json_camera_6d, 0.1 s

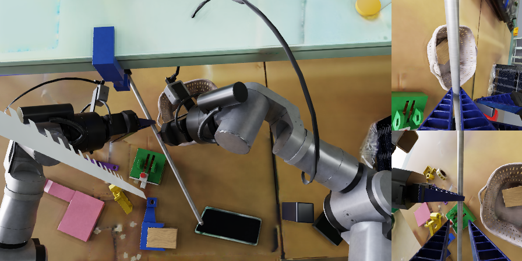R -79 3 744, -62 4 78, 71 -38 59, 33. L -120 -21 780, 67 -19 72, 66 -29 -69, 12. Camera 924, 0 -24 -97
{"right": {"position": [-0.079, 0.003, 0.744], "rotation": [-0.322, -0.924, -0.205, 0.712, -0.379, 0.591], "gripper": 0.033}, "left": {"position": [-0.120, -0.021, 0.780], "rotation": [-0.339, -0.938, 0.073, 0.660, -0.292, -0.692], "gripper": 0.012}}

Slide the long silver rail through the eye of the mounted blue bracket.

{"right": {"position": [-0.073, 0.004, 0.742], "rotation": [-0.324, -0.925, -0.198, 0.715, -0.377, 0.589], "gripper": 0.034}, "left": {"position": [-0.120, -0.021, 0.780], "rotation": [-0.340, -0.938, 0.073, 0.661, -0.293, -0.691], "gripper": 0.000}}
